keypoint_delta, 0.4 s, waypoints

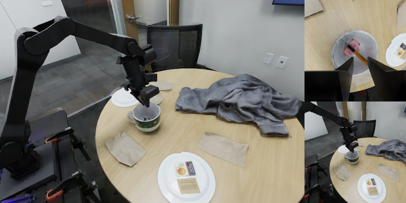R -61 406 484, 21 96 -17, 58 -26 -77, 27. Camera 531, -5 63 77, 100 8 0

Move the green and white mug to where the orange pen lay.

R493509523545488554499507514
